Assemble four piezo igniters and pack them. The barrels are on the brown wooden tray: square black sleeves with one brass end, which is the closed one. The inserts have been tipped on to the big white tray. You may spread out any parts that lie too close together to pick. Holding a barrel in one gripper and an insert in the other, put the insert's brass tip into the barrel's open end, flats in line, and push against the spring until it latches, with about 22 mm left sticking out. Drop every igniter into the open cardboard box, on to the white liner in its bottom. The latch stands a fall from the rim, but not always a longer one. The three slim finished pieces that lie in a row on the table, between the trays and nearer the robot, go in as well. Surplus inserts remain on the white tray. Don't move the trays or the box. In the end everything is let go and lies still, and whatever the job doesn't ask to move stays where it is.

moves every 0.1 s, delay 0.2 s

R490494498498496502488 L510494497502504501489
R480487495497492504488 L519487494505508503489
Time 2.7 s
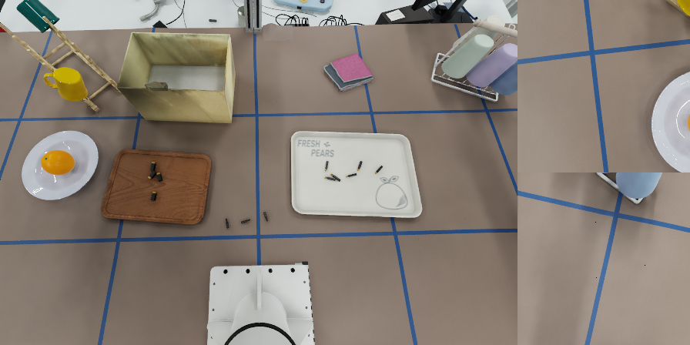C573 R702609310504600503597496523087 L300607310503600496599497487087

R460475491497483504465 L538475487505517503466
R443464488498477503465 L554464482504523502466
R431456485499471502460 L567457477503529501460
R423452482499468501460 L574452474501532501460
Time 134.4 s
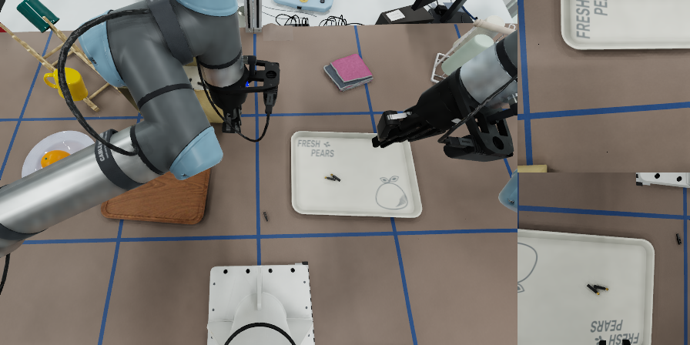C573 R565608300474597499403474499017 L489629315503600494480495402020

L529553427497554494500
L527550427497553494500
L525547428497550494500
L522543432497547494500
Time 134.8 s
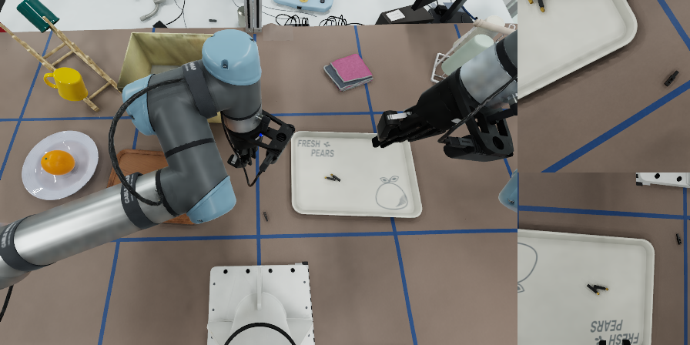C573 R565608300474597499403474499017 L497642298504599490439495421020

L519538436497542494500
L516533443497538494500
L513527451498532495500
L510521460498526496500
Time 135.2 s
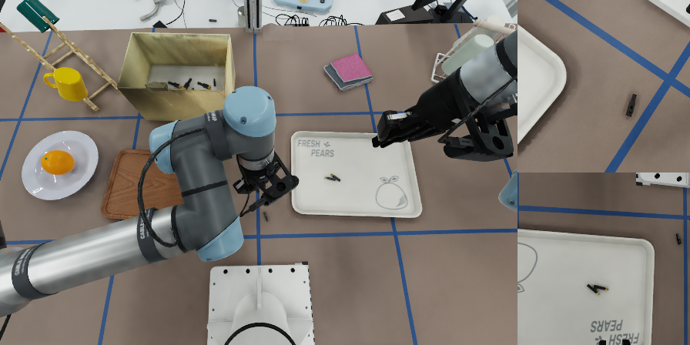C573 R565608300474597499403474499017 L502652282504599486413497450020

L507515471499518497500
L504510481499512498500
L503506489500507499500
L501503494500503499500
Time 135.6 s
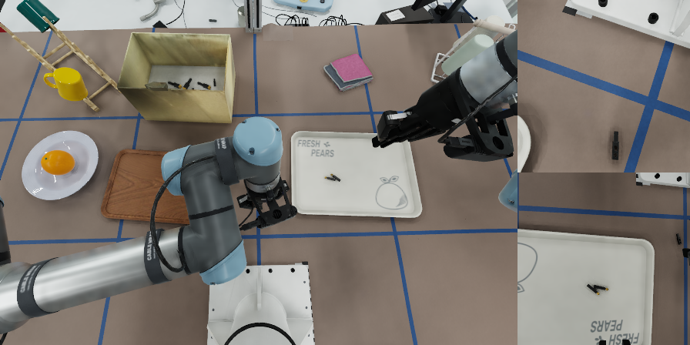C573 R565608300474597499403474499017 L505657273505599484405499469020

L501502497
hold
hold
hold
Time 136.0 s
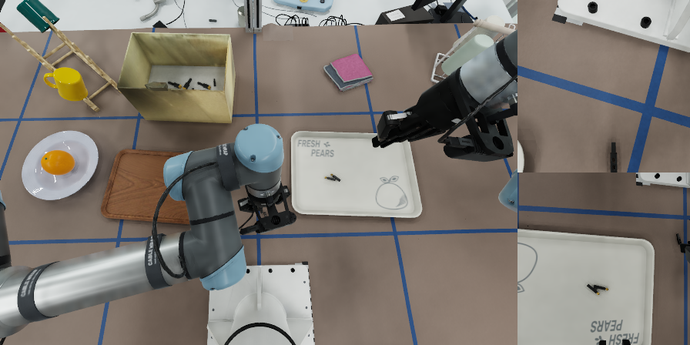C573 R565608300474597499403474499017 L505657271505598483404500471020

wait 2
L500503496
L500507491
L500510486
L501511486
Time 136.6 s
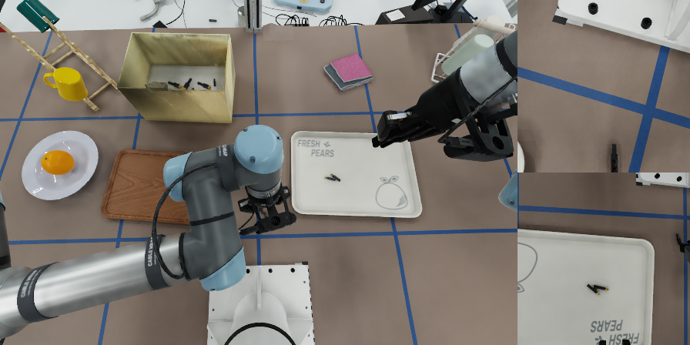C573 R565608300474597499403474499017 L505658271505598483404500471020

L501511487
L501509490
L501508494
L500506496
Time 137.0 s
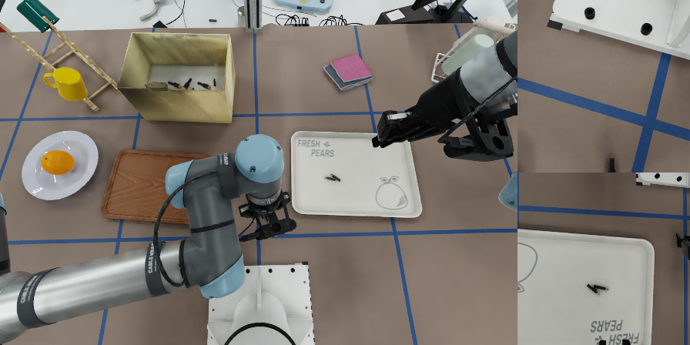C573 R565608300474597499403474499017 L506660268505598483404500471020

L500504498
L500503499
hold
L500501500500500500484
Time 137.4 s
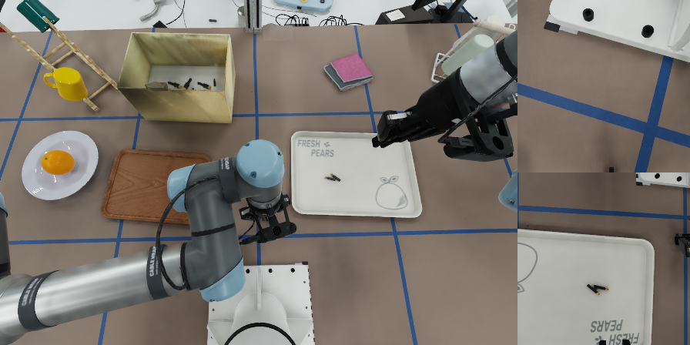C573 R565608300474597499403474499017 L506661267505598483404500471020

L500500500500500500484
L500499500500500500484
hold
L500497501
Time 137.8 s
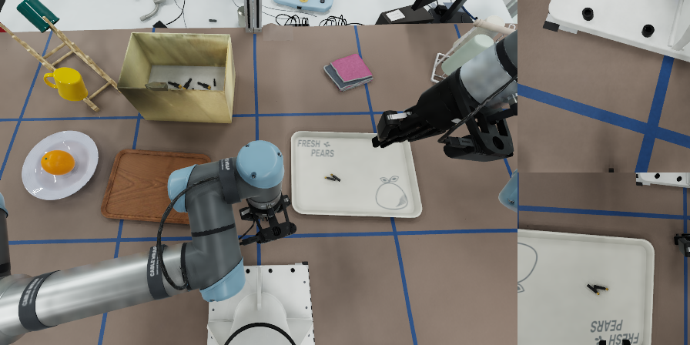C573 R565608300474597499403474499017 L506662267505598483404500471008

L500496501
L499491502500500500495
L499487503500500500495
L495482510500496500495
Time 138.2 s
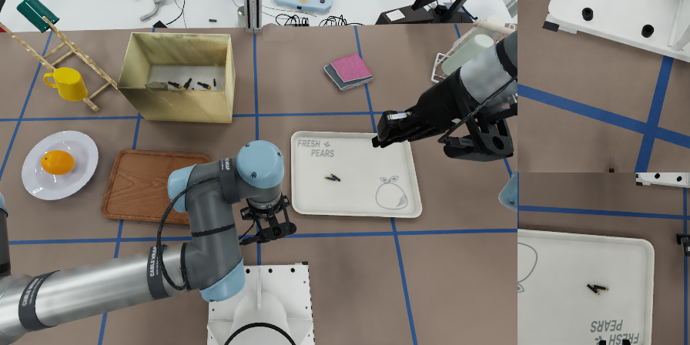C573 R565608300474597499403474499017 L506661266505598483404500471005

L491480517500493500495
L482472532501486500495
L475465545501480501495
L469458556502475501495
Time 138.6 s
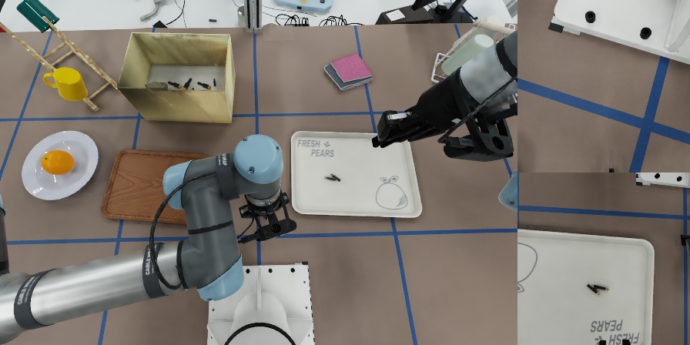C573 R565608300474597499403474499017 L504657269506598484405500468005

L465454563502472501495
L463452566502471501495
L461451567502470501495
L470462551501477501495
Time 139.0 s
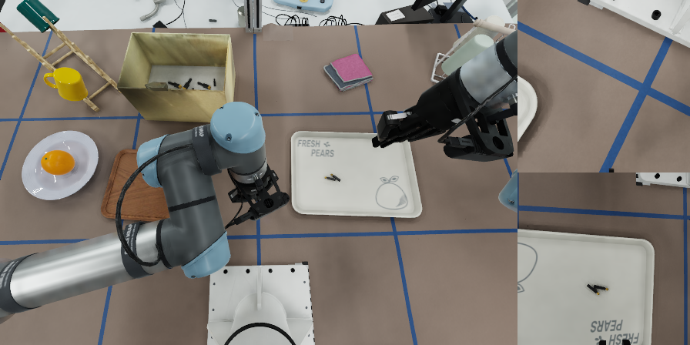C573 R565608300474597499403474499017 L497648282508599486414500449005

L470462551501477501495
L469461553501476501495
L467457558502474501495
L464454563502472502495
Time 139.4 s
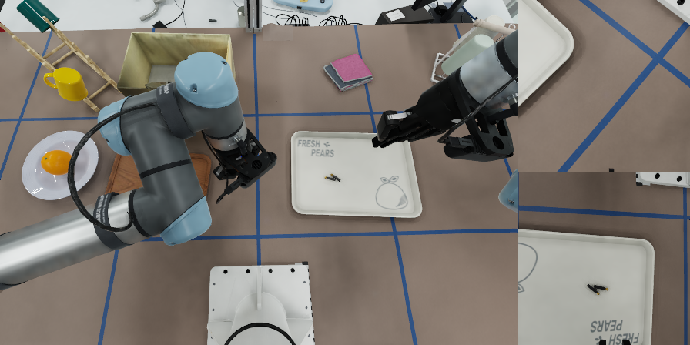C573 R565608300474597499403474499017 L489638296509599489427500432005

L462452566502470502495
L461451567501470502495
L470462551501477501495
L471461552501477501495
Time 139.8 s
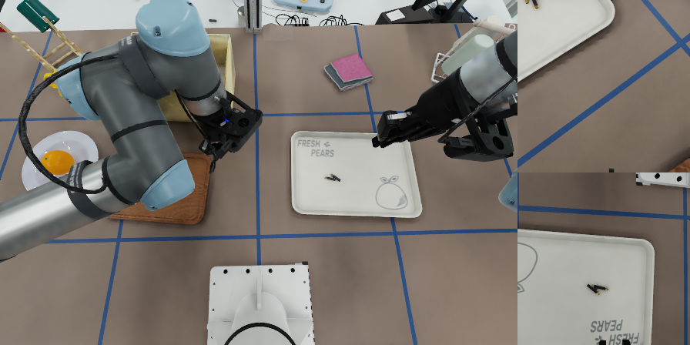C573 R565608300474597499403474499017 L480627311510599493445500417005

L471460553501476501495
L468456558501474501495
L465453563501472502495
L468458557501474502495
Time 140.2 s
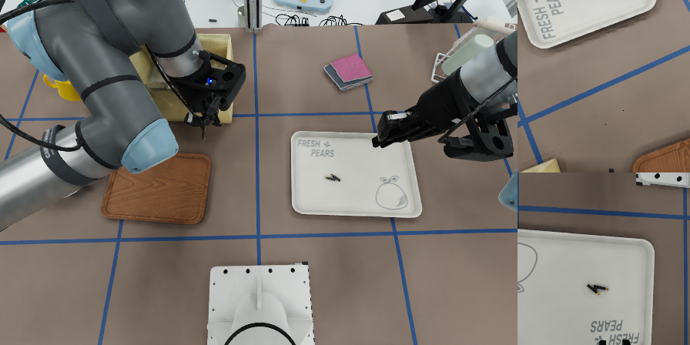C573 R565608300474597499403474499017 L472618323510599496463500407005

L472463549500478502495
L481474534500485501495
L488483522500490500495
L493490512500495500495
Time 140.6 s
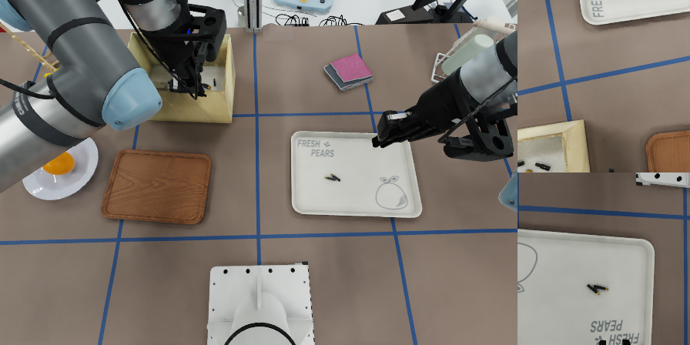C573 R565608300474597499403474499017 L465609336509600498483500402005

L497495506
L498497504
L499498502
L500498502
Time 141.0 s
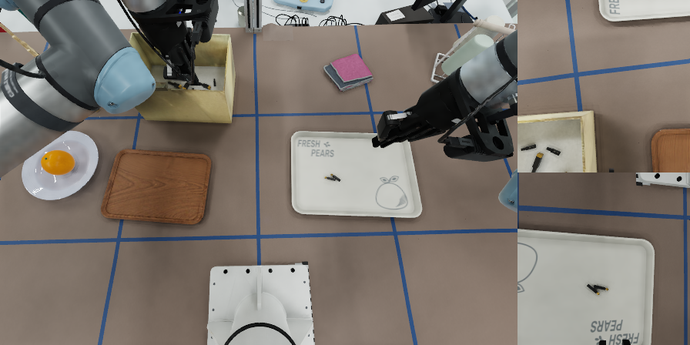C573 R565608300474597499403474499017 L463607339509600498487500401005

hold
hold
hold
hold
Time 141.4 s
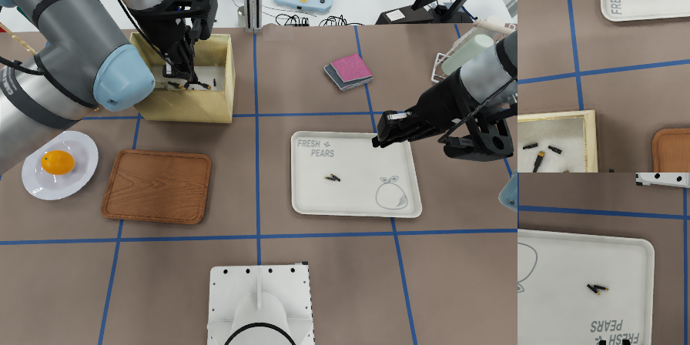C573 R565608300474597499403474499017 L463606340509600499487500401005

hold
L499502501500498500495
L497505507500494501495
L495510517499487501495
L491515528499480502495
L487519540499472502495
L482524549498465503495
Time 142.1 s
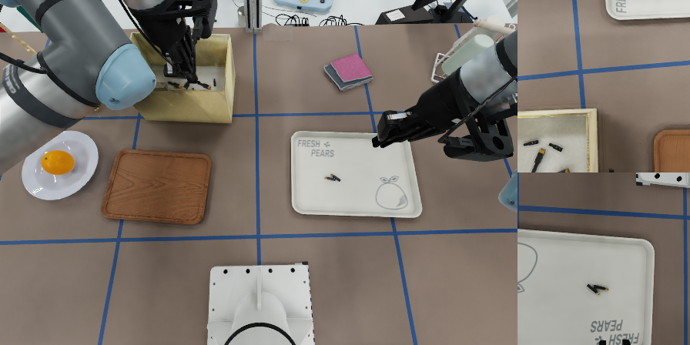C573 R565608300474597499403474499017 L462608342508600499494499400005

L477527556498459503495
L472529561498454504495
L467530564498451504495
L463530564499449504495
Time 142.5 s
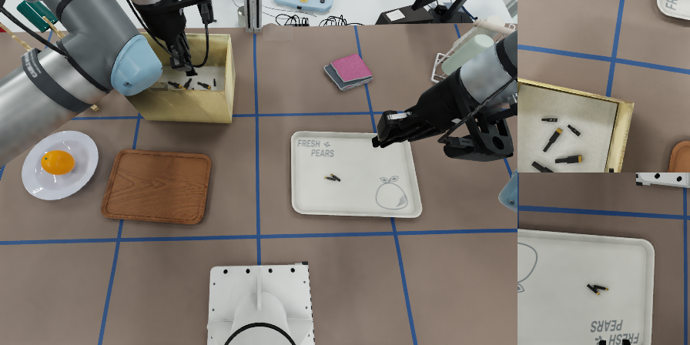C573 R565608300474597499403474499017 L457614354506600499524498403005

L461529562499450504495
L460527558499452503495
L461524552500455503495
L464521545500460503495
